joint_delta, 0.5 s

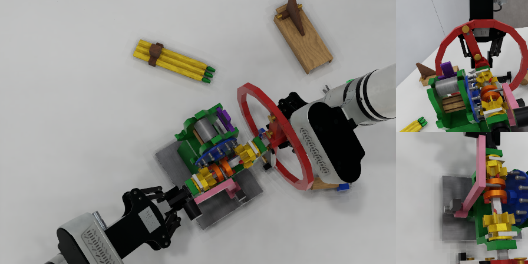R joints 65 79 -158 -70 -71 -41 95, 381 -80 105, 8 41 -91, 86 43 27, 26. L joints 15 -128 84 88 -73 -68 -248, 301 84 99, 50 -72 -48, -86 -43 -26, 16. Camera 165 64 935, 27 -3 -96, -11 -99 0

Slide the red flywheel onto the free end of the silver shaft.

R497507510488480499522474 L500500500500500500500484
